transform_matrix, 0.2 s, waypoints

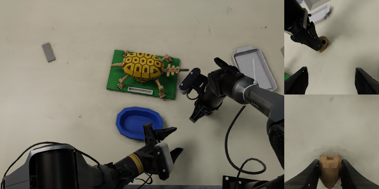R 259 -188 28, 1 1 -100, 74 -67 0, 29. L 147 -89 65, 50 -78 -38, -82 -29 -50, 59. Camera 7 -7 865, 33 1 -94, 0 -100 -1
right matrix: 0.670 0.743 0.007 0.259 0.742 -0.670 0.012 -0.188 0.014 -0.003 -1.000 0.028; gripper: 0.029
left matrix: -0.277 -0.818 0.505 0.147 -0.561 -0.289 -0.776 -0.089 0.780 -0.498 -0.378 0.065; gripper: 0.059

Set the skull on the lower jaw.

right matrix: 0.670 0.743 0.009 0.259 0.743 -0.670 0.013 -0.188 0.015 -0.002 -1.000 0.028; gripper: 0.043
left matrix: -0.277 -0.818 0.505 0.147 -0.560 -0.290 -0.776 -0.089 0.781 -0.498 -0.378 0.065; gripper: 0.060
